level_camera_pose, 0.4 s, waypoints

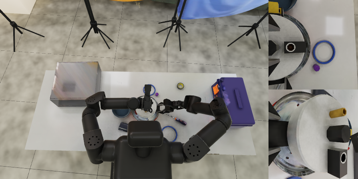R 208 1300 364, -70 71 4, 6 0 100, 52. L 86 1185 385, 3 94 35, 100 0 -9, 53. Camera 1404, 0 92 38, 100 0 0
R552825341430571504506500600052 L522796346503594535600500491053

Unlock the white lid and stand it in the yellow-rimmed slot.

R552825341430571504506500600011 L523796347501594535600501494054
